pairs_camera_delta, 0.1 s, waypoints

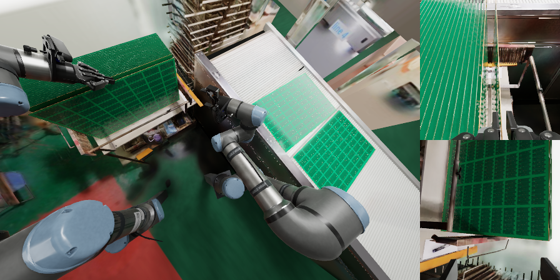R -35 -228 621, -78 -44 45, -17 -54 -82, 88. L -440 -263 519, 47 -21 86, 59 80 -13, 12. Camera 674, 16 -24 -96

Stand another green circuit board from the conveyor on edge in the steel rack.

R: position x=+0 y=+0 z=+0 rotation rx=+0.6 ry=-0.5 rz=+0.2 grip=-1 | L: position x=-2 y=+0 z=-20 rotation rx=-0.6 ry=+0.5 rz=-0.3 grip=-1
